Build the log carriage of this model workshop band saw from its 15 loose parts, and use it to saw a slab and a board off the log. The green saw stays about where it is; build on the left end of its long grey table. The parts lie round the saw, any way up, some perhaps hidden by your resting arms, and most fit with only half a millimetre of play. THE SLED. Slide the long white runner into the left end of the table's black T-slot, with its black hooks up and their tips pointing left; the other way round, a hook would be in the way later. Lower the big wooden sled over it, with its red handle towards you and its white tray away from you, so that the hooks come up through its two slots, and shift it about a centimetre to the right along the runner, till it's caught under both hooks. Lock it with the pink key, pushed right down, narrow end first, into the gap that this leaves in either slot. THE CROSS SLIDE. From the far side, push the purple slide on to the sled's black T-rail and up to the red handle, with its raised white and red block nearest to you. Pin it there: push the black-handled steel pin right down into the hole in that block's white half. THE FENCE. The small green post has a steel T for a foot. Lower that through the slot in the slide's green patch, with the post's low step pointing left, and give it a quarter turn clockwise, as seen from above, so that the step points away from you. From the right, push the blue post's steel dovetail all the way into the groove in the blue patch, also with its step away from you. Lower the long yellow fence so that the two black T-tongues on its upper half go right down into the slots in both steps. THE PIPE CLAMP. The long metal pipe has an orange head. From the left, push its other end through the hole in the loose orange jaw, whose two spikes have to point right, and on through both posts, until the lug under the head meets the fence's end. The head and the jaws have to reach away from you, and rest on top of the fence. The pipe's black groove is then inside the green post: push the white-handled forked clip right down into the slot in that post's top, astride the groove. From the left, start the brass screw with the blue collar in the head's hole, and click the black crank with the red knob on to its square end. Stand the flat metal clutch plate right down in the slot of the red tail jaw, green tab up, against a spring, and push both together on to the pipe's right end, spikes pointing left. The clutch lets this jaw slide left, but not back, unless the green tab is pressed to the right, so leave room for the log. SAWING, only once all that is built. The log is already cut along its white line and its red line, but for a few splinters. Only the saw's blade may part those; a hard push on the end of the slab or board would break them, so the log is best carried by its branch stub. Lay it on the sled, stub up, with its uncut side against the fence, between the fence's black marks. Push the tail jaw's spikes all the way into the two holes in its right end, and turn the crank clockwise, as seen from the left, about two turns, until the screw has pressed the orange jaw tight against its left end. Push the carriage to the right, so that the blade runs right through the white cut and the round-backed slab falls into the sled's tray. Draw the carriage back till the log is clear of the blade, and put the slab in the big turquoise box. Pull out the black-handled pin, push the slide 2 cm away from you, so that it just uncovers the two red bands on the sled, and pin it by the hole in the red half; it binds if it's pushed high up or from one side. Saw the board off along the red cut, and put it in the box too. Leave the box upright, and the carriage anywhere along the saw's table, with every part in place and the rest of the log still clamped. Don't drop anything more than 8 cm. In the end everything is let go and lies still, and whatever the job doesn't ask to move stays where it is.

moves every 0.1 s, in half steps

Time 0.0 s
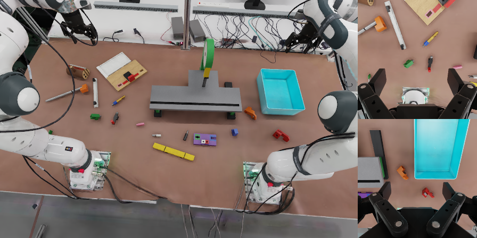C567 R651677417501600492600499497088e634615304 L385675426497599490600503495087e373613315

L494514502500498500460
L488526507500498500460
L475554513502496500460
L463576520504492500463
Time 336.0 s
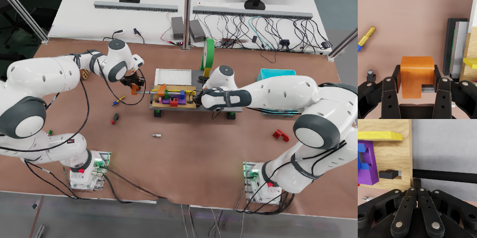C567 R533747378475597501597525497001e610617302 L440733401502600505600498497045e384612306

L520502499
L522502499
L516502499
L512502497
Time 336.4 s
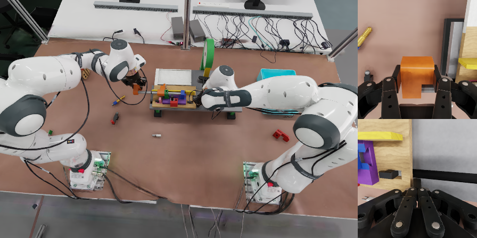C567 R533747378475597501597525498001e610617302 L442733401502600505600498497045e383613307

L506500498
L504500498
L504500498
hold
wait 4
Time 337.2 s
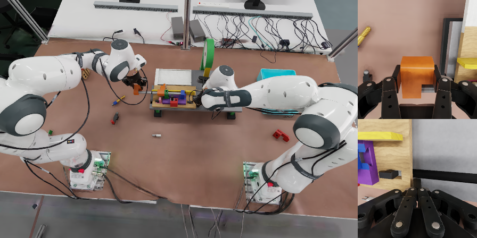C567 R533747378475597501597525498001e610617302 L443733400502600505600498497045e383613308

hold
L502500500
L504500502
L510500501
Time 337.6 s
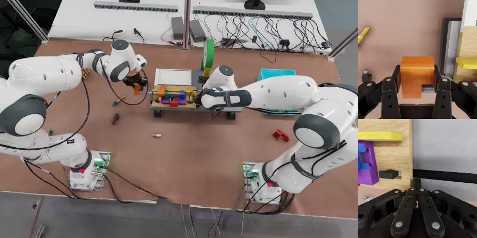C567 R533747378475597501597525498001e610617302 L444733400502600505600498497045e384613308

L516500501
L522502501
L526502501
L530502501
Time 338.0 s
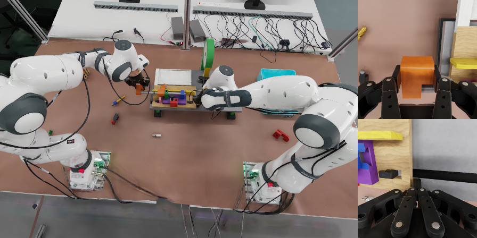C567 R533747378475597501597525498001e610617302 L447733400502600505600498497045e384613309

L534502500
L536502498
L538502498
L540502498
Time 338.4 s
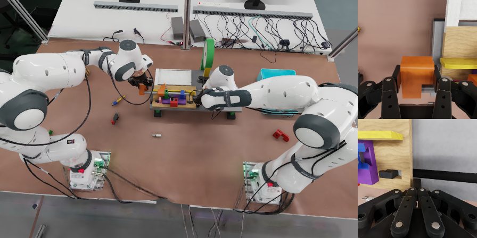C567 R533747378475597500597525498001e610617302 L452733400502600505600498497045e383614313

L540502500
L538502500
L534502498
L530502499
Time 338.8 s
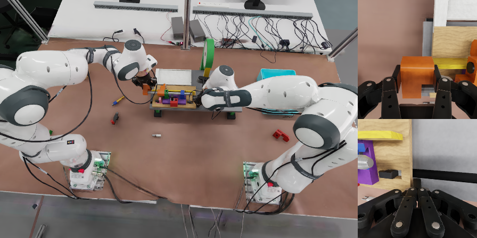C567 R533747378475597500597525498001e610617302 L457733400502600505600498497045e383614317

L520502499
L518502499
L516502499
L520502499
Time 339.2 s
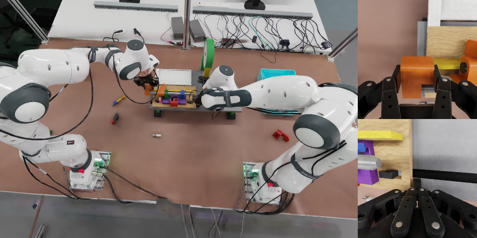C567 R533747378475597500597525498001e610617302 L460733400502600505600498497045e383615319

L520502499
L516502499
L510502500
L506502500
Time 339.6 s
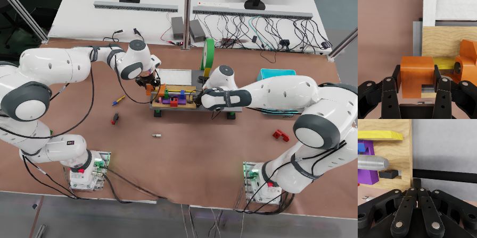C567 R533747378475597500597525498001e610617302 L462733400502600505600498497045e383615320

hold
hold
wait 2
L500502500494500500490
L498502500488500501490
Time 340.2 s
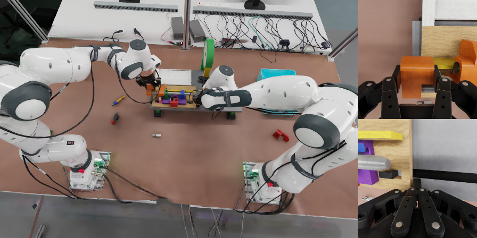C567 R533747378475597500597525498001e610617302 L462733400502600504600498497045e383616321

L498502500490502499514
L498502500492502498507
L498502500496502498507
L496502500
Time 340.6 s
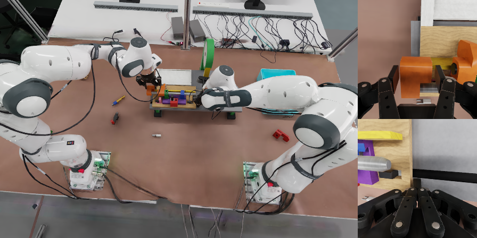C567 R533747378475597500597525498001e610617302 L463733400502600501600498498053e383616323

L492504496
L492506494
L490508495
L490508495
L490508495
L490508495
L490508495
L492506494
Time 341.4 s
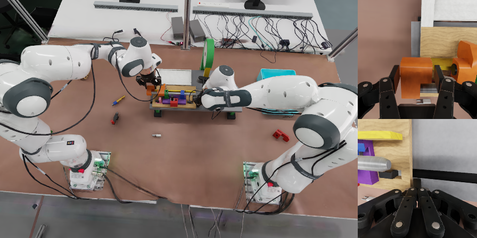C567 R533747378475597501597525498001e610617302 L462733401502600501600498498052e383616323

L494506494
L496504494
L500502494
L504502494
L508502494
L512500495
L516500495
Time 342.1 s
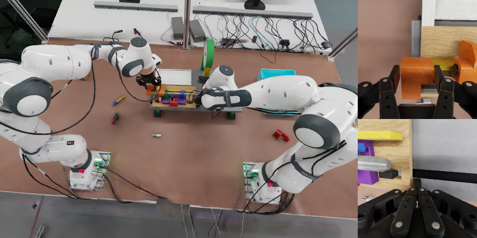C567 R533747378475597501597525498001e610617302 L462733400502600500600498498052e383617324

L518500495
L520500497
L520500497
L520500499
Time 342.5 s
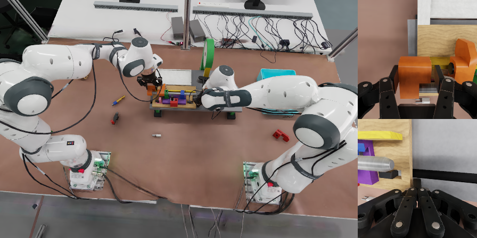C567 R533747378475597501597525498001e610617302 L464733400503600500600497497052e383617325

L520500499
L516500499
L512500499
L510500500
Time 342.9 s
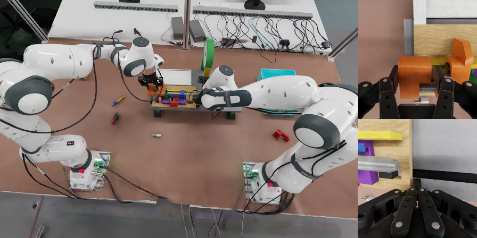C567 R533747378475597501597525498001e610617302 L465733400503600499600497496052e383617326

L508500500
L504500500
L500498500
L496498500
L492498500
L492498500
L492498498
L494498498
L494498498
L494498498
L494498498
L494498498
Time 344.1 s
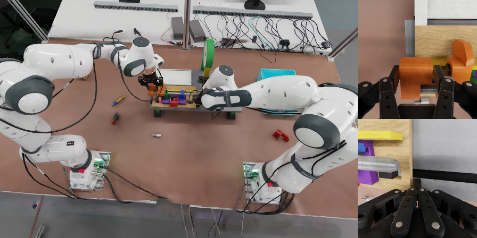C567 R533747378475597501597525498001e610617302 L465733400502600500600498497052e383617326

L494498498
L494498496
L496498496
L496498496
L496498496
L496498496
L498498498
L498496500
L498496500
L498496500
L498488500
L498480500
L498470500
L498460500
L496456500
L496458500
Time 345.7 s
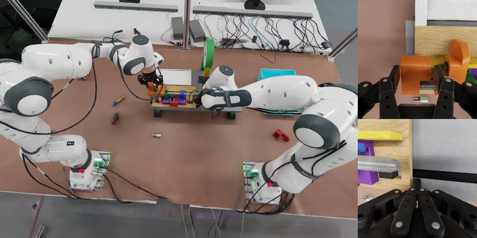C567 R533747378475597501597525498001e610617302 L465730400503600500600497498052e383617324

L496468498
L498478498
L498486496
L500488496
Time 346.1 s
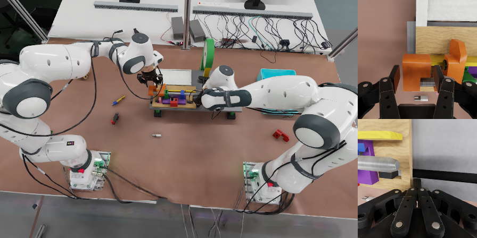C567 R533747378475597501597525498001e610617302 L465728401502600501600498498052e384616323

L500490496
L500490496
L500490496
L500490496
L500490496
L500490498
L498490500
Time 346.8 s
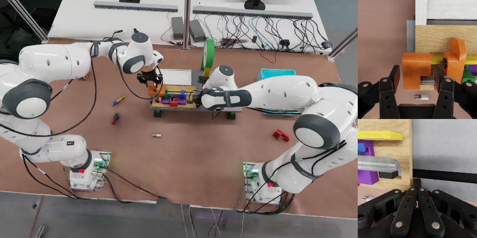C567 R533747378475597501597525498001e610617302 L465727400502600500600498497052e384616322

L500492500
L500496500
hold
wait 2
R510490500 L498484498
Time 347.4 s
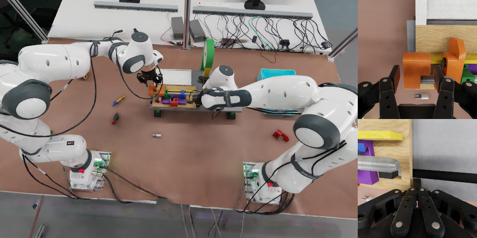C567 R534747378475597501597525498001e611617302 L465727400502600500600498497052e384616322

R522478499 L498468500
R532466496500498500499 L488448501500496500500
R538454494502496500499 L478434501500490500500
R533452484502488500529 L458430498502484502500
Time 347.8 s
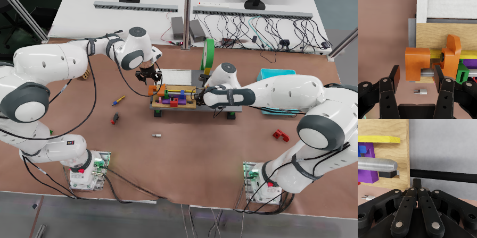C567 R536744379476597500597524499001e613616300 L464720400503600498600497500052e384615318

R527452475504484502529 L442430497502482502500
R506460466506476502528 L412436494504478504500
R490468458508470502516 L388444494504474504500
R457478446512458501500 L353456493504468504500
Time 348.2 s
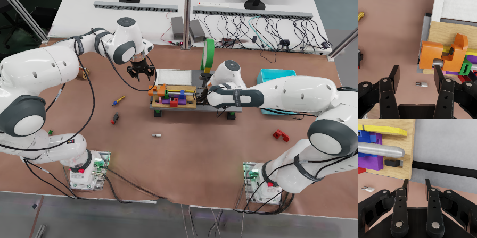C567 R537737376475597500597524509030e617614296 L454710399504600497599497510052e384613306

R431486435514448501500 L329464489506464504500
R400498425518436499500 L315474485506462506500
R380508422520426501500 L311480481506460506500
R364520425522420501500 L323488481504462504500
